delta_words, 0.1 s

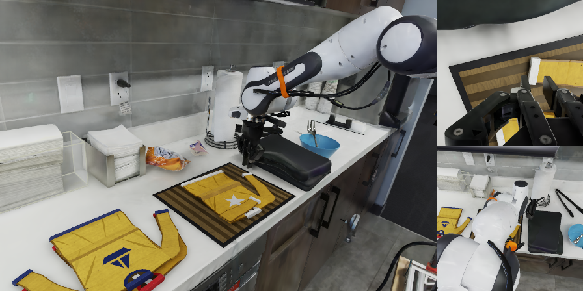R 156 484 956, 1 100 -1, 54 -2 -84, 22. Camera 538, 4 41 91, 99 -11 0

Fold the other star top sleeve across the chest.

R right 4 down 24 cw 6 close 1
